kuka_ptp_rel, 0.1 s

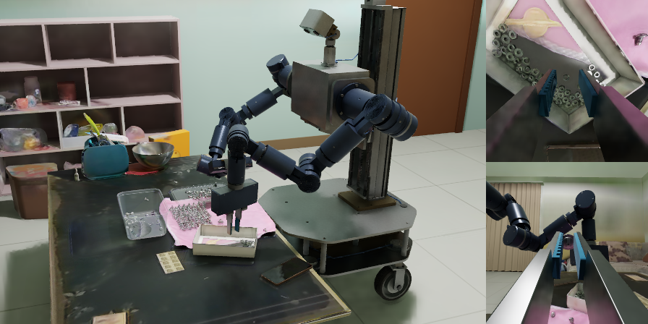R joints 148 -81 -26 49 -131 -79 26, 360 6 209, 3 88 47, 100 -4 0, 12. L joints -123 -116 106 -84 10 119 49, 467 249 60, 3 -8 -100, -94 -33 0, 25. Camera 958 1674 848, -33 -88 -34, -94 35 0

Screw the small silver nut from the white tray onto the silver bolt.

R: GRIP(0.0)
L: PTP_REL {A1 -0.46, A2 -0.26, A3 -0.36, A4 1.06, A5 1.10, A6 0.35, A7 1.77}
L: GRIP(24.3)
